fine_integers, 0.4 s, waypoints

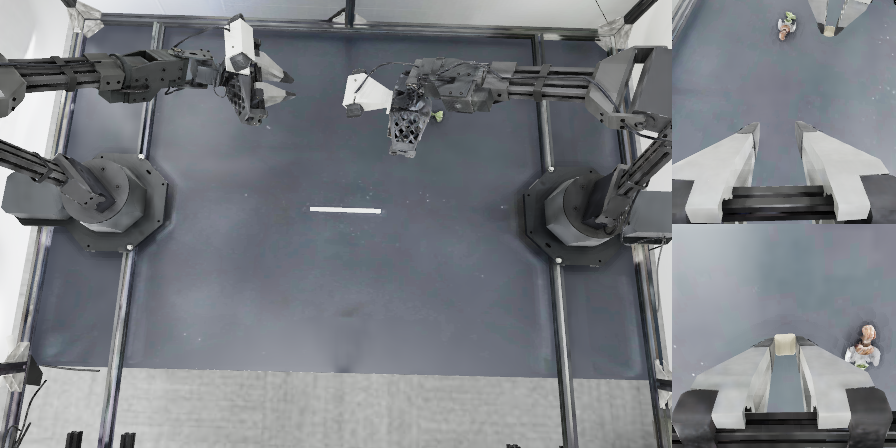R 151 -106 64, 0 0 -100, 99 -12 0, 14. L 198 117 141, 13 -85 -51, -99 -15 0, 27. Camera -226 18 899, 22 0 -98, 3 -100 1
15087,-10611,6362,-23533,-20787,-76,1446,19815,11693,14125,17299,-14835,9867,2711

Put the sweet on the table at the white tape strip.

9377,-6728,5416,-23552,-20854,32,0,19809,11704,14112,17306,-14823,9870,2828
